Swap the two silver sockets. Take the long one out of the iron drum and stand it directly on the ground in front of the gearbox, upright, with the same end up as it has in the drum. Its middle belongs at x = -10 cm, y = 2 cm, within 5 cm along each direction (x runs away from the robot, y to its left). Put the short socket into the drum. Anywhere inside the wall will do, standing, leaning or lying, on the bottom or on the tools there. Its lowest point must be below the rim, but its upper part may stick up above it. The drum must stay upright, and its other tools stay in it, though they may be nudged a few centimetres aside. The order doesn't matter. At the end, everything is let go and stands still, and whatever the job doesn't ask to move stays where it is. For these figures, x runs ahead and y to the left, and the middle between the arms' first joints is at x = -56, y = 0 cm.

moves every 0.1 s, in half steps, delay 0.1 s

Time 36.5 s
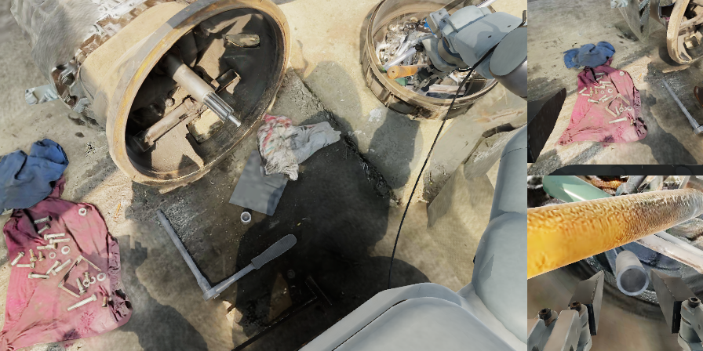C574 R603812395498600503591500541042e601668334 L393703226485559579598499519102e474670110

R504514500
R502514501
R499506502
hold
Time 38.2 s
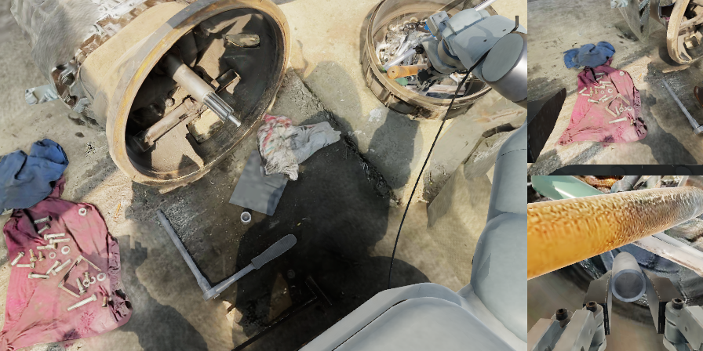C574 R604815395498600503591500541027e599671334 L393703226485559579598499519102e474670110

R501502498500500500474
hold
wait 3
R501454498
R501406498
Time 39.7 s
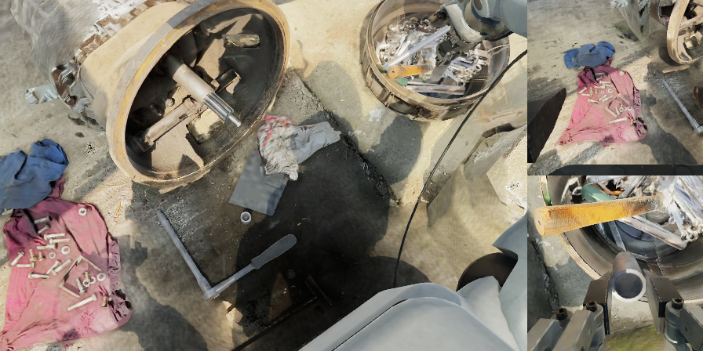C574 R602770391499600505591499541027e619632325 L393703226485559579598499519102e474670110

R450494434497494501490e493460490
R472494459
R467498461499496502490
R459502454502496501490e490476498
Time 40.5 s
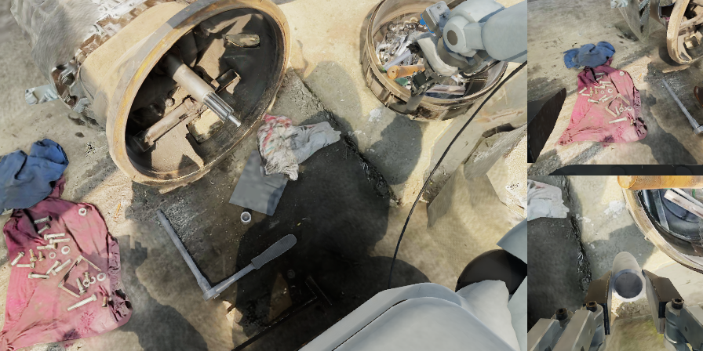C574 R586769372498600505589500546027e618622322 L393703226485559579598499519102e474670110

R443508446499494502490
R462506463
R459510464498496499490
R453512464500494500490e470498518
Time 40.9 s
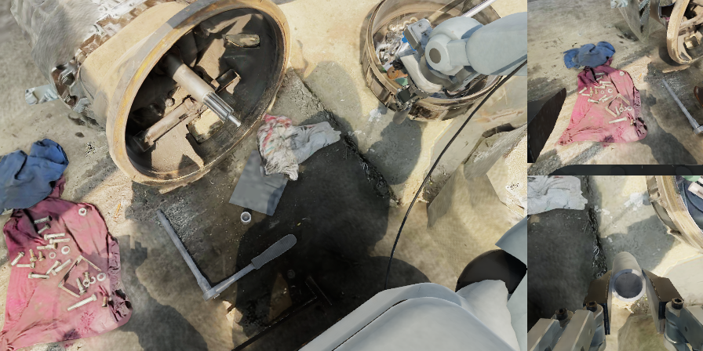C574 R577772363498600505588499548027e615621324 L393703226485559579598499519102e474670110

R439514451499492502490
R463510466
R460514467
R452518466500496500490
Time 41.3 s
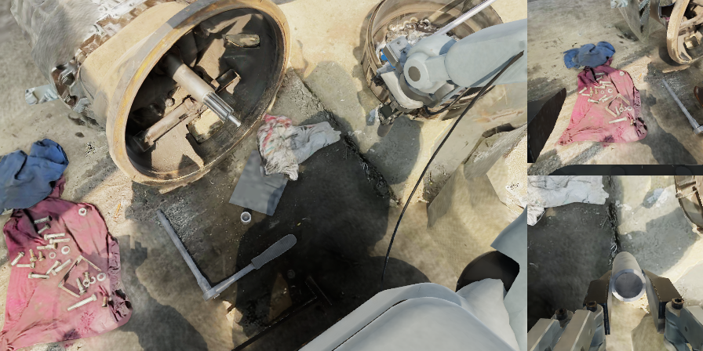C574 R568774357497600505586500551027e610622327 L393703226485559579598499519102e474670110

R439520455498494499490
R461514470
R459514473498496499490
R453518468500496500490
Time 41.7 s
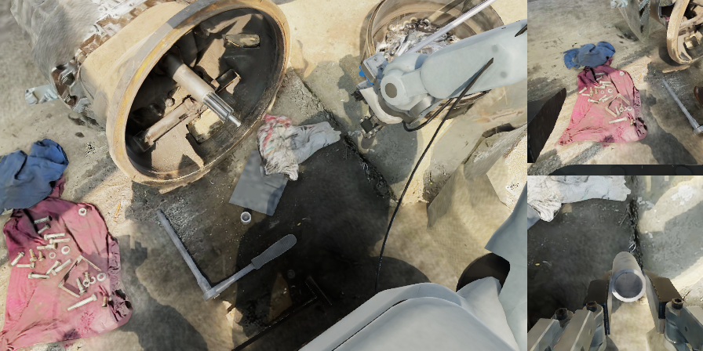C574 R559777350498600504585500553027e603624331 L393703226485559579598499519102e474670110

R439520460499494502490
R461516470
R459516473500496500490
R452518470500494500490e469528517
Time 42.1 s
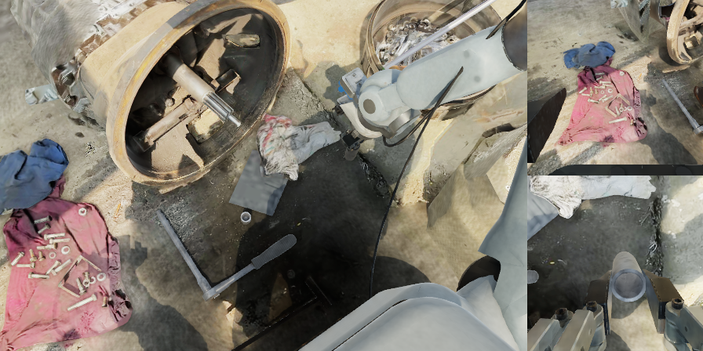C574 R549781344497600504583500555027e596627335 L393703226485559579598499519102e474670110

R440520458497494501490e464532517
R460514471
R459514473500496500490
R452520470501494498490
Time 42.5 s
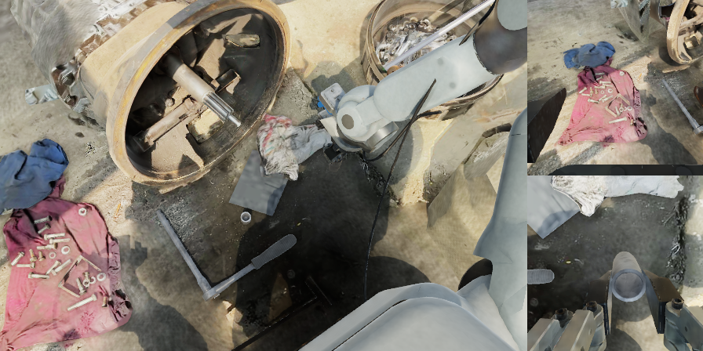C574 R540785338497600503582500557027e589632337 L393703226485559579598499519102e474670110

R439522460500494500490
R460514476e483530508
R462514477500496500490e489534506
R451520472
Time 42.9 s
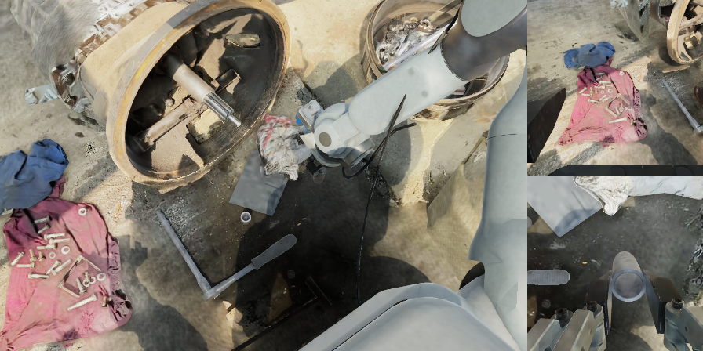C574 R531788331498600504580500560027e580637340 L393703226485559579598499519102e474670110

R436522463499496502490
R460514478
R461514480500496500490e481534503
R448518479501496498490e475546502
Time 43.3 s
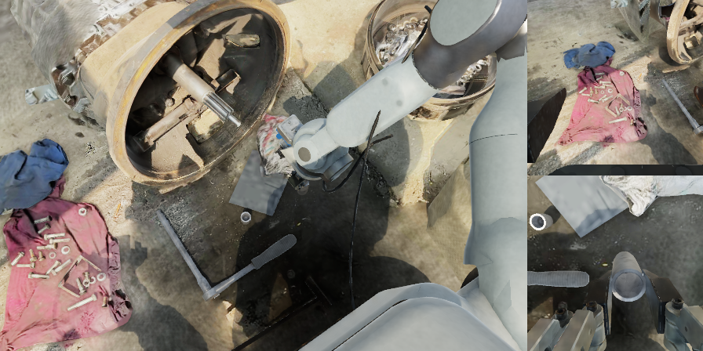C574 R521792325498600503578500562027e572643341 L393703226485559579598499519102e474670110

R431522467497494501490
R456514481
R457514488500498500490
R445520486501496498490e469544495
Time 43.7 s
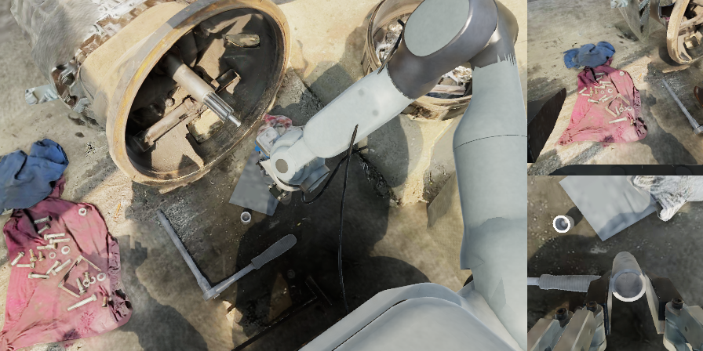C574 R511796320498600502577500564027e566651341 L393703226485559579598499519102e474670110

R428522479e467556494
R455514489
R454514491499498502490
R444520493502496501490
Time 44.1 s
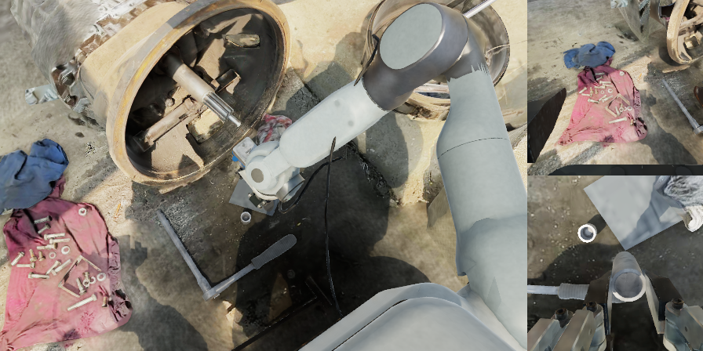C574 R500799317498600502575500566027e559659340 L393703226485559579598499519102e474670110

R429522488e463550486
R454512495500498500490e489544491
R452514499
R438518501500496500490
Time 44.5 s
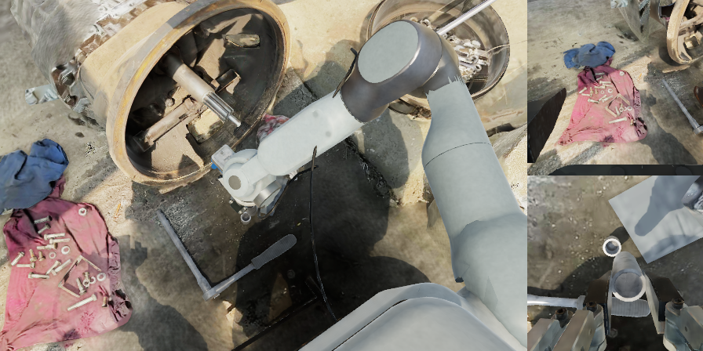C574 R490803314498600502574500568027e553666338 L393703226485559579598499519102e474670110

R426520498
R453514503e489546484
R454514506502498501490e497552483
R442520503
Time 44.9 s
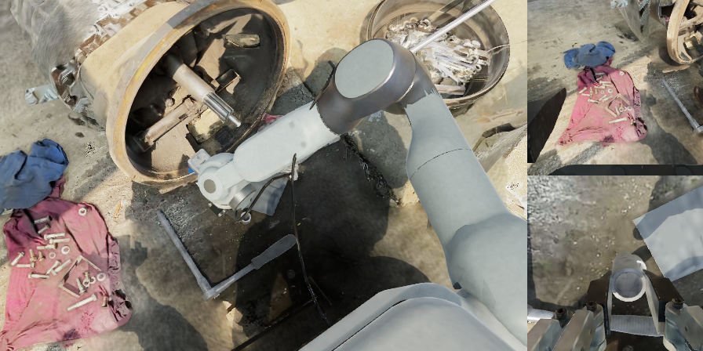C574 R478807314498600502572500570027e545673334 L393703226485559579598499519102e474670110

R429518502499498502490
R449512506
R463510510e487534481
R463510505500498500490e487536479
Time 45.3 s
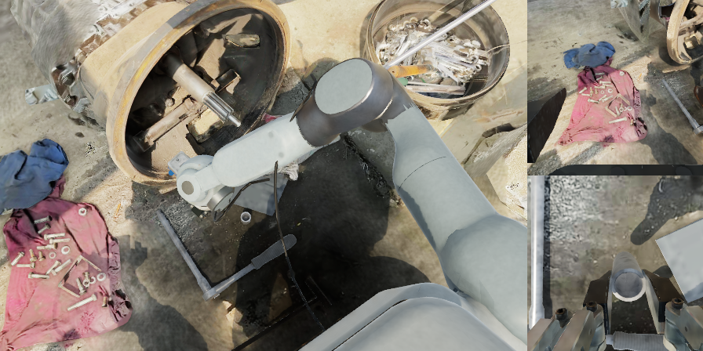C574 R467810314497600502571500571027e539679330 L393703226485559579598499519102e474670110

R463510499
R470506504
R476506505
R481504505
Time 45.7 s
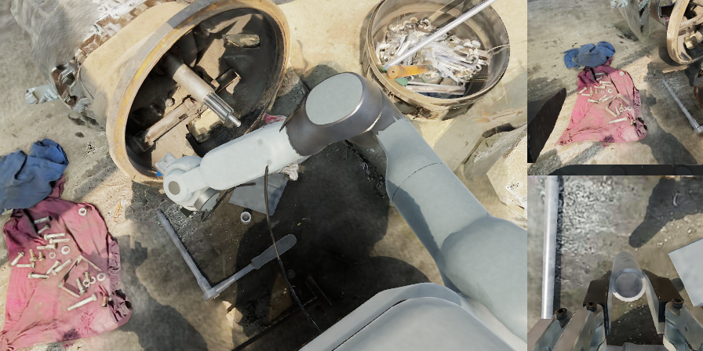C574 R461812314498600502570500571027e536684326 L393703226485559579598499519102e474670110

R484504502
R483502503e494516489
R482502501500498500490e494516489
R485504500
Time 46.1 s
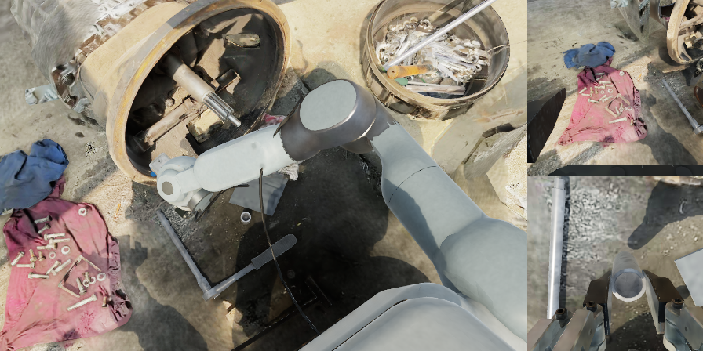C574 R458813314497600502570500572027e534686324 L393703226485559579598499519102e474670110

R490502502
R494500504
R497498503
hold
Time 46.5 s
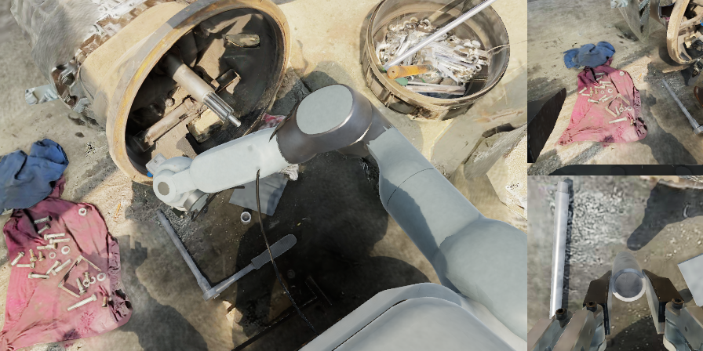C574 R457814314498600502570500572027e532687323 L393703226485559579598499519102e474670110

hold
R497514501
R498528499
R502534501
R505528502
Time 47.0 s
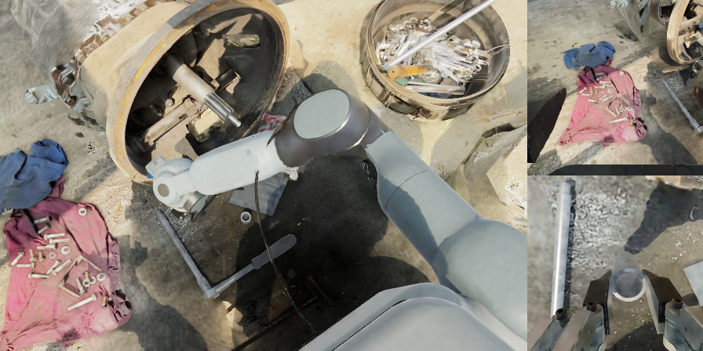C574 R456817313497600502569501572027e532689321 L393703226485559579598499519102e474670110

R505522504
R503518503
R501516503
R503516503
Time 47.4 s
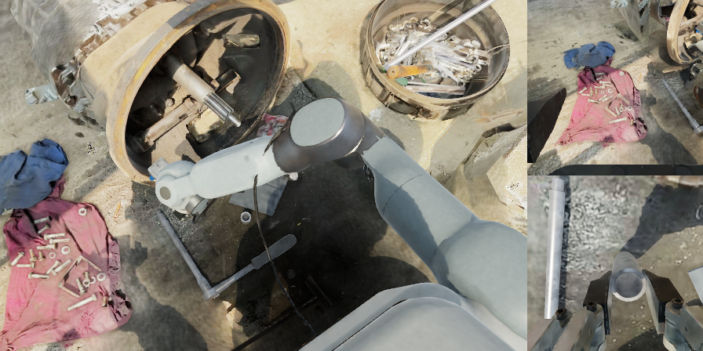C574 R456821314497600502569501572027e531691319 L393703226485559579598499519102e474670110

R503516503
R504514502
R502508501e504512495
R504508502e506512496
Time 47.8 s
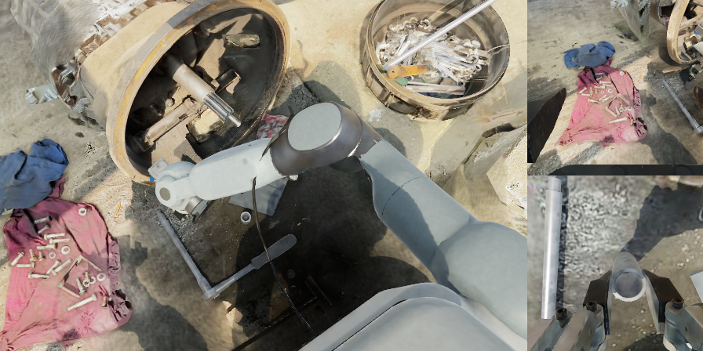C574 R456823314497600502569500572027e530693318 L393703226485559579598499519102e474670110

R504508500
R507508499
R507508499
R507508499
R507508499
R507508499
R507508499
R507508499
R507508499
R507508499
R507508499
R507508499500500500526
R507508499500500500526
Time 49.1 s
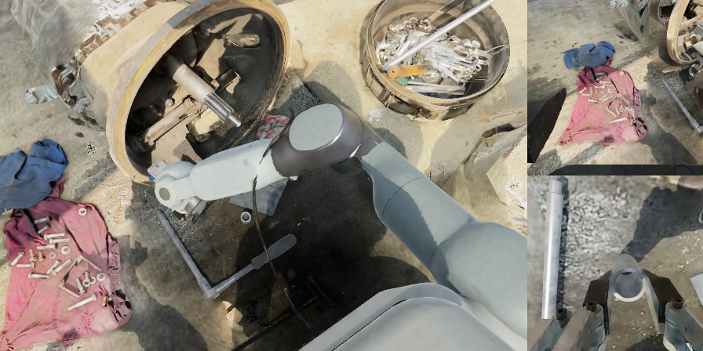C574 R455823314497600502569501572028e530694318 L393703226485559579598499519102e474670110

R507506499501500498522
R505502502501500498506
R503502503
hold
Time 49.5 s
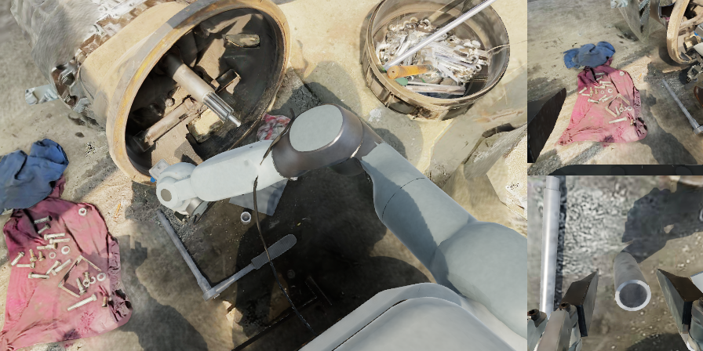C574 R456824314497600502569500572051e530694317 L393703226485559579598499519102e474670110

hold
hold
hold
hold
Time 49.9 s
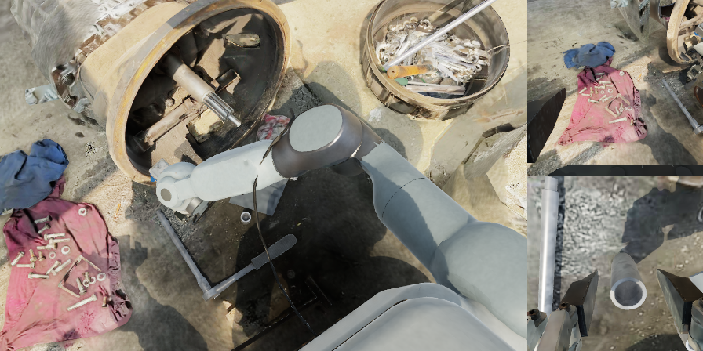C574 R456824314498600502569500572051e532692319 L393703226485559579598499519102e474670110

hold
R505454498
R512408499
R528426501502510505500
R551470494504520506500
R569496487503522503500
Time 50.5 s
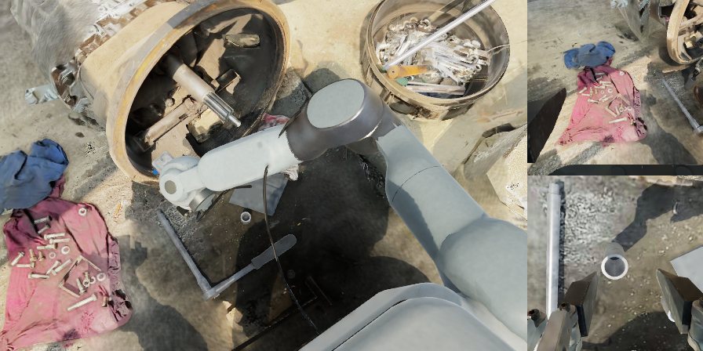C574 R461812315497600504574499568051e538688325 L393703226485559579598499519102e474670110

R565500487503520503500e578522517
R567506488503520503500e578528511
R565510487500520504500
R543506491501514503500
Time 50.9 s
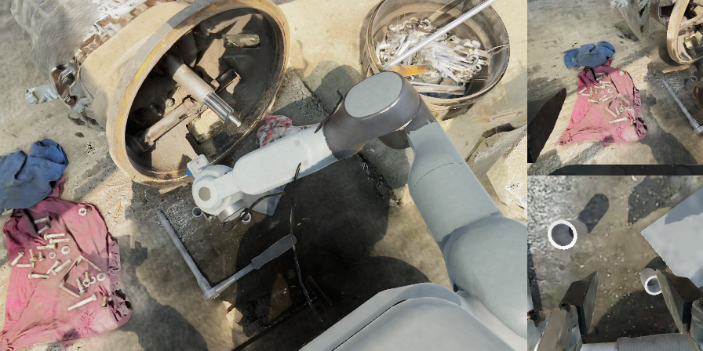C574 R476814314496600508583499555051e553691329 L393703226485559579598499519102e474670110

R530512496501508503500
R523518497
R526522501
R520518500500502500500
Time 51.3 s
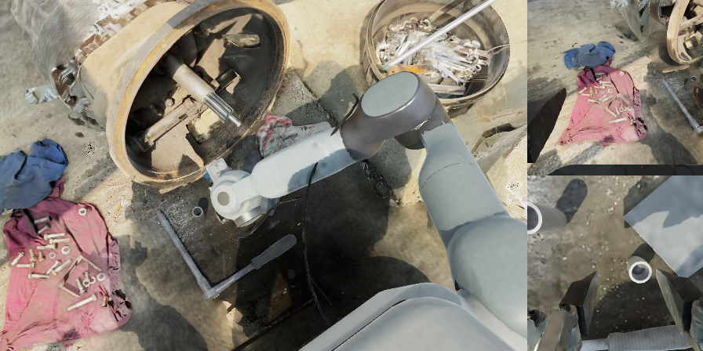C574 R482817313495600508586500551051e559693329 L393703226485559579598499519102e474670110

R517516501502504501500
R514512504
R514510502
R512510503
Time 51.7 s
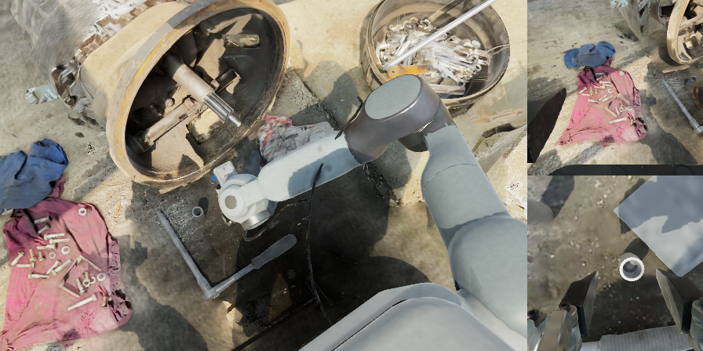C574 R485820312495599509587500550051e561694329 L393703226485559579598499519102e474670110

R513510501
R513510501500502500500
R507506503
R502502505
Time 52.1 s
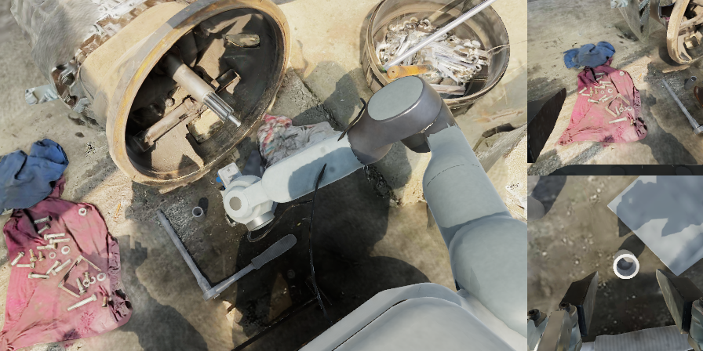C574 R487822312495600508587501550051e562695328 L393703226485559579598499519102e474670110

R499500506
R500500504
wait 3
R499518502
R500532500
R502536496
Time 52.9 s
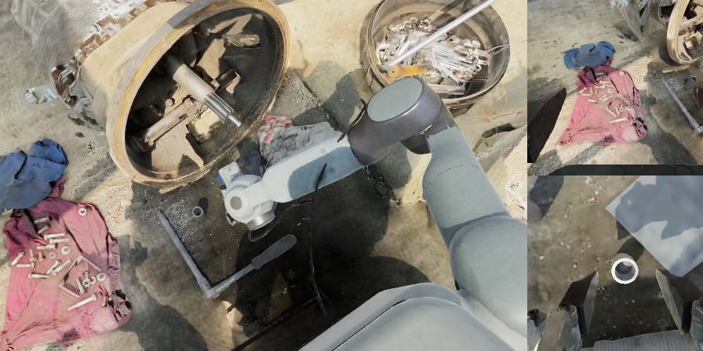C574 R487824313494599509587501549051e562696328 L393703226485559579598499519102e474670110

R501522498
R501518498
R499518497
R500518496
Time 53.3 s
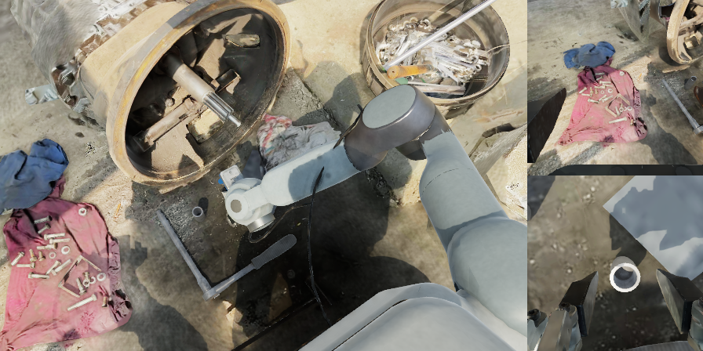C574 R487829313494599509587501549051e561698326 L393703226485559579598499519102e474670110

R499516497
R499516497
R499516497
R499516497
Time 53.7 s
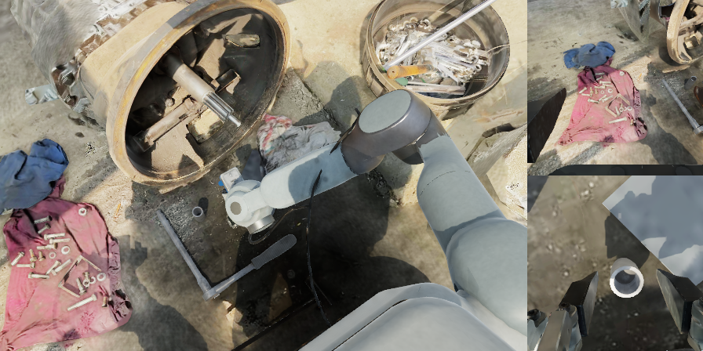C574 R487832312494599509587501549051e560700325 L393703226485559579598499519102e474670110

R501510498e502514490
R502504496e505510493
hold
hold
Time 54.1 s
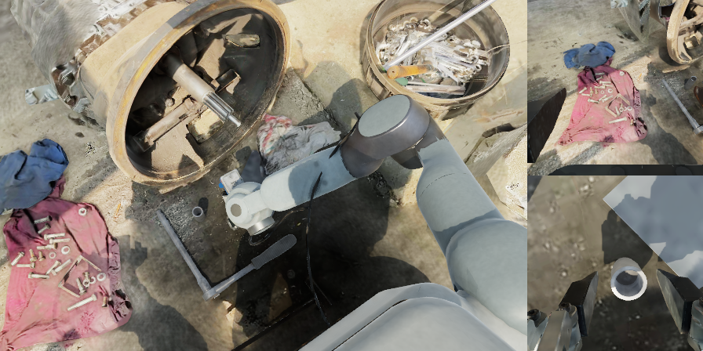C574 R487834312494599509587501549051e560702323 L393703226485559579598499519102e474670110

hold
R499498502500502500460
R500500500500502500460
R501500498500500500460
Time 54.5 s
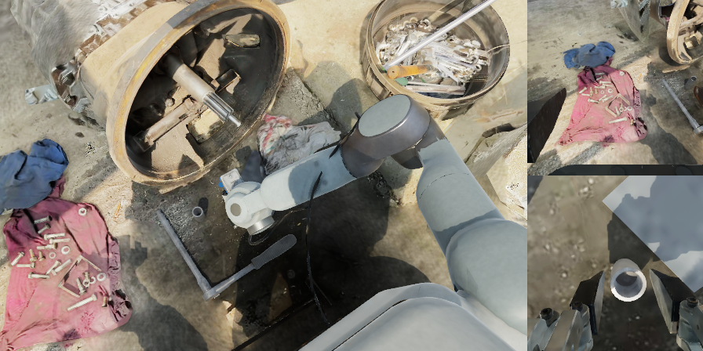C574 R487833312494599509587501549033e560702323 L393703226485559579598499519102e474670110

R503500499501500498474
R503502499501500498474
R498502499500500500474
hold
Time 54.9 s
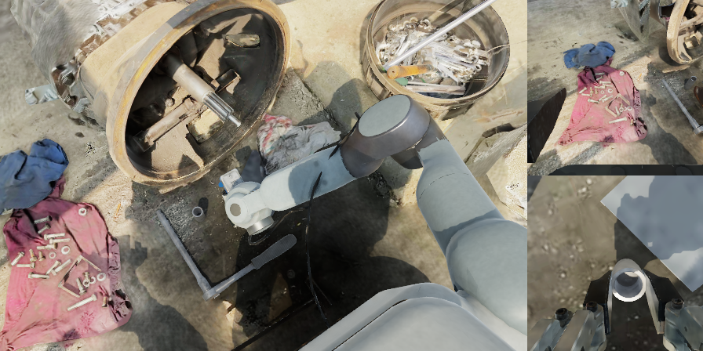C574 R487833312495599509587500549027e560701324 L393703226485559579598499519102e474670110

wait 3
R500454500
R504406502
R522392520
R539402530
R559436535498502499490e581462520
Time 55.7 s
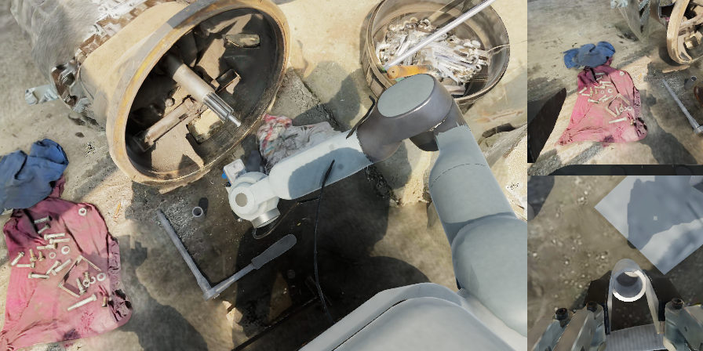C574 R492818315495599509588500548027e568694329 L393703226485559579598499519102e474670110

R552460530e573476508
R552472530
R533480519
R532478523
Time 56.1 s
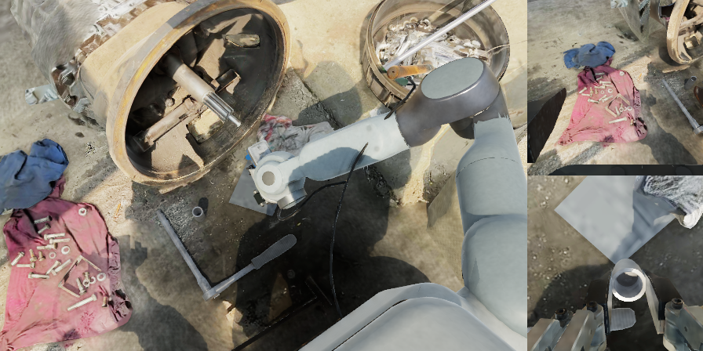C574 R504810321496600508588499547027e583687332 L393703226485559579598499519102e474670110

R544476528499500502490
R559474539
R535482524500502500490
R534482522
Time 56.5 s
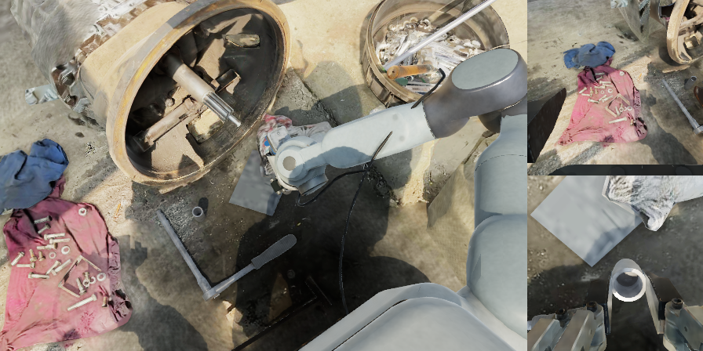C574 R514806327496600508589500546027e592682333 L393703226485559579598499519102e474670110

R547476527
R559474539498502499490e565476487
R535482524e542488488
R531480525
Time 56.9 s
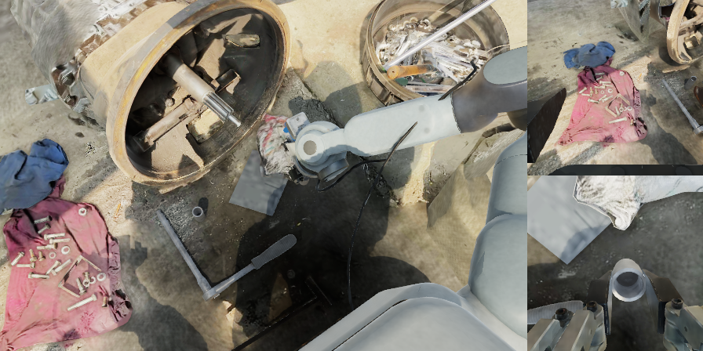C574 R525802333497600506589500545027e603676331 L393703226485559579598499519102e474670110

R542476528
R557472540
R534482526
R535482524500502500490
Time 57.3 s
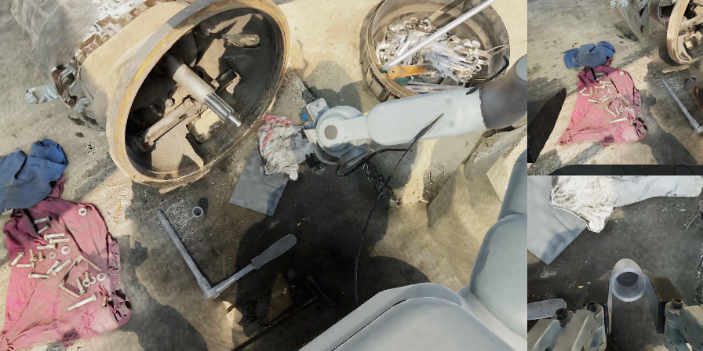C574 R533799338497600506589500545027e611672329 L393703226485559579598499519102e474670110

R546478529
R560474542
R537482525500502500490
R535482524
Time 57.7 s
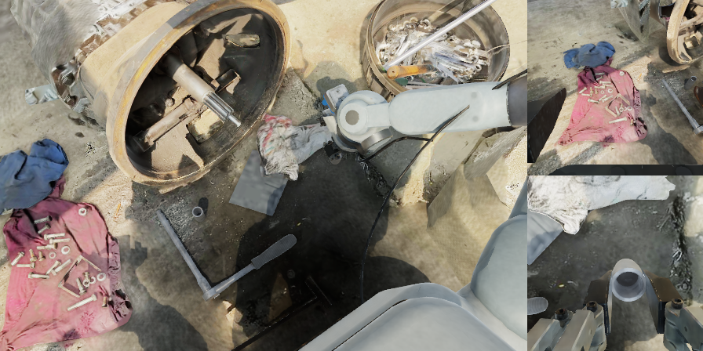C574 R543795343497600506590500544027e618667326 L393703226485559579598499519102e474670110

R546476529
R560472542501502498490
R535482529
R535482531
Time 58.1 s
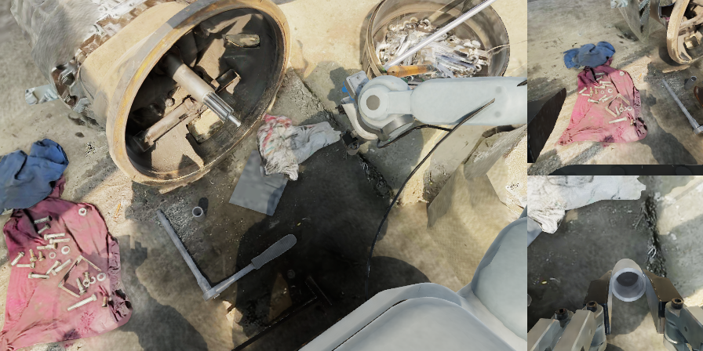C574 R553791348498600504590500544027e625662322 L393703226485559579598499519102e474670110

R546476534499502502490
R561472545
R537480534
R536480531
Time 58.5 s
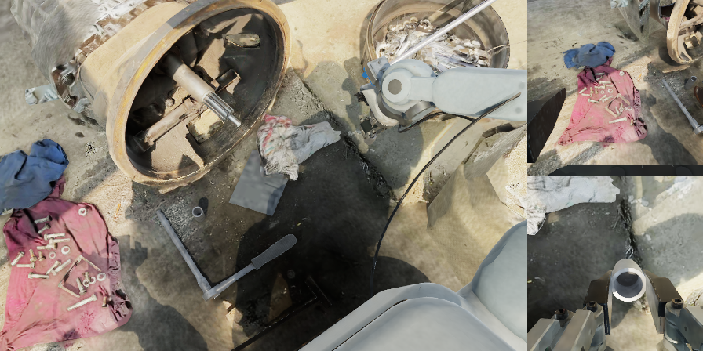C574 R563787354498600504590500543027e630658318 L393703226485559579598499519102e474670110

R544476535500502500490
R560474546e512460492
R537482534
R539486530
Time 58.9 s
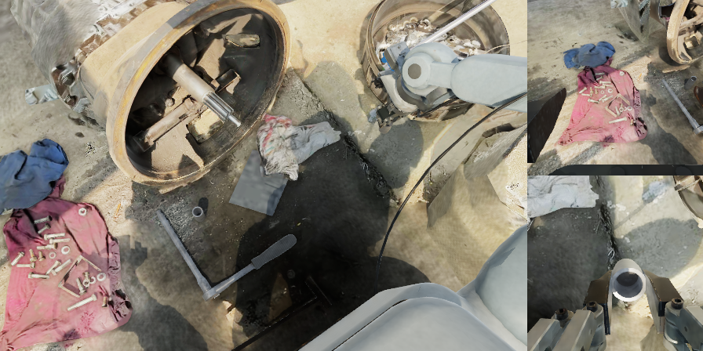C574 R573783361498600504591500542027e633653316 L393703226485559579598499519102e474670110

R540486529
R551484538499502497490
R550484540e480450515
R555484548503504499490
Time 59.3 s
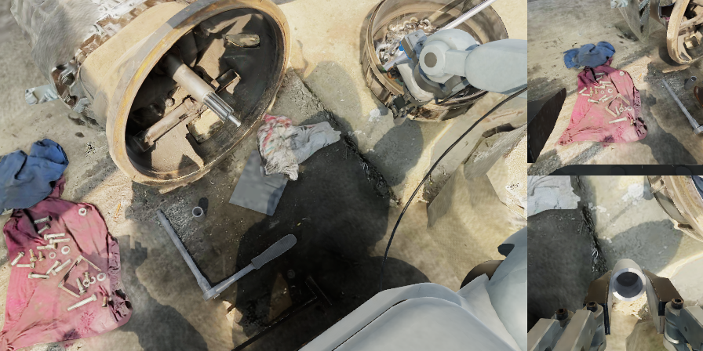C574 R580781365498600502591501541027e632646317 L393703226485559579598499519102e474670110

R561488549503508499490
R563490550501508498490e481468513
R542492538502506496490e478472514
R543494541503506497490
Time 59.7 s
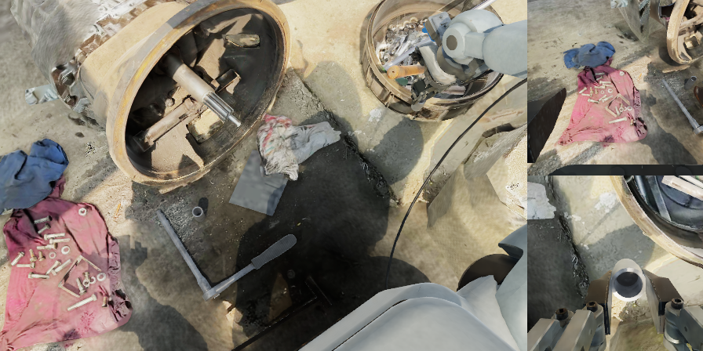C574 R591780373498600502593501537027e629640319 L393703226485559579598499519102e474670110

R548496545502506501490
R562496553501508498490e475488517
R545498537502506496490e469482521
R544496539502506496490
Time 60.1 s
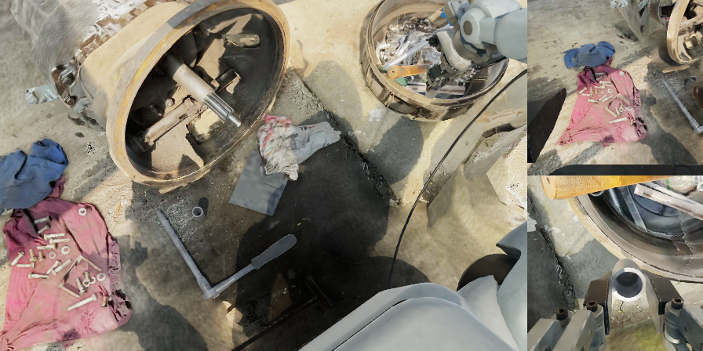C574 R600779380498600503594501533027e625638322 L393703226485559579598499519102e474670110

R550498544500506500490
R563498554503508499490
R544496539503506499490e463494523
R538510539503504499490e451500533
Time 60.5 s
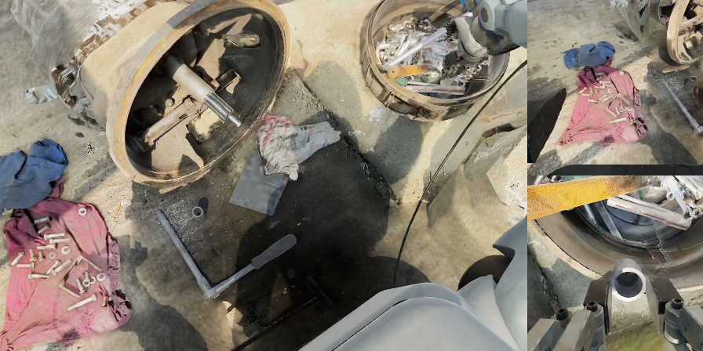C574 R609780388498600503596501528027e621639325 L393703226485559579598499519102e474670110

R547524543503504497490
R563532545502508496490
R535518531
R514532522507500499490
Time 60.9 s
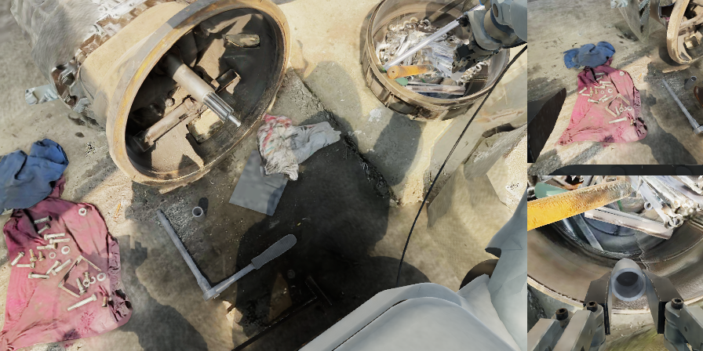C574 R618784395498600503597501525027e613643331 L393703226485559579598499519102e474670110

R500556511508500501490e469536517
R502572501506500501490e463548519
R508546501
R506546501
